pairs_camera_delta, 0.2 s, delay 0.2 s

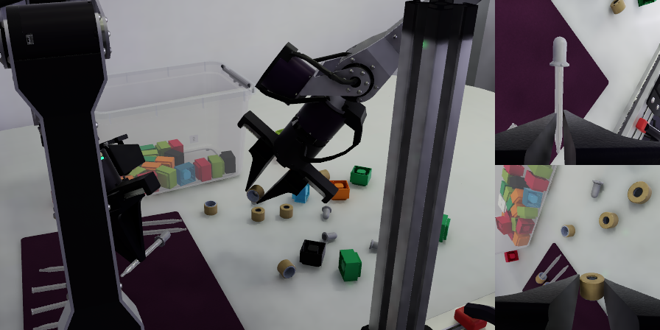R 15 39 869, -50 62 60, 74 67 -7, 20. L -140 112 736, 43 88 20, 79 -26 -55, 5. Camera 518, 0 -89 -46

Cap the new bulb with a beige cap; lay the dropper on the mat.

R: position x=-57 y=+18 z=-31 rotation rx=+3.0 ry=-4.1 rz=+6.1 grip=-20 | L: position x=-1 y=-1 z=+2 rotation rx=+0.4 ry=-0.1 rz=+0.1 grip=-5
